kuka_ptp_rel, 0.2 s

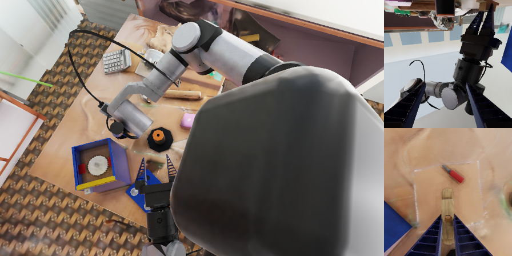R joints -67 -46 77 -89 -47 65 -5, 464 -184 48, 41 -11 -91, -26 -97 0, 20. L joints -46 47 -98 -103 -108 45 121, 281 -74 185, 42 -91 0, 91 42 0, 75. Camera 131 17 889, 9 -31 -95, -96 -29 0

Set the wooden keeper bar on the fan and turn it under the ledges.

R: PTP_REL {A1 0.13, A2 0.15, A3 0.11, A4 0.16, A5 0.08, A6 -0.09, A7 0.04}
R: GRIP(0.0)
L: GRIP(74.7)
